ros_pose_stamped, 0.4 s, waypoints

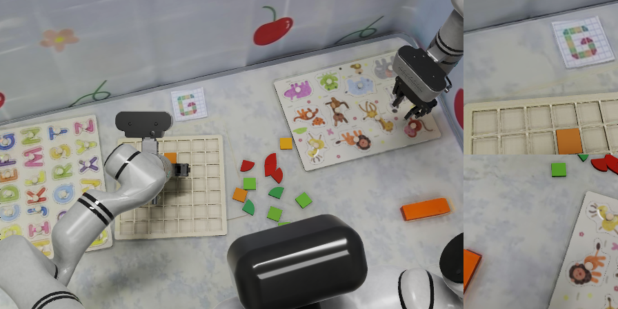R 374 -380 132, -6 16 -98, 94 35 0, 30. L 411 91 40, 31 -18 -93, -32 -94 8, 23. Camera -47 97 1212, 36 -11 -93, -28 -96 0
right_pose: {position: {x: 0.3744, y: -0.3803, z: 0.1317}, orientation: {x: -0.568, y: -0.819, z: -0.051, w: 0.071}}
right_gripper: {position: 0.0303}
left_pose: {position: {x: 0.4106, y: 0.0913, z: 0.0403}, orientation: {x: 0.971, y: -0.155, z: 0.172, w: 0.067}}
left_gripper: {position: 0.0235}

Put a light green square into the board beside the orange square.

right_pose: {position: {x: 0.3744, y: -0.3804, z: 0.1317}, orientation: {x: -0.568, y: -0.819, z: -0.051, w: 0.071}}
right_gripper: {position: 0.0301}
left_pose: {position: {x: 0.4068, y: 0.1141, z: 0.0401}, orientation: {x: 0.978, y: -0.115, z: 0.163, w: 0.065}}
left_gripper: {position: 0.0195}
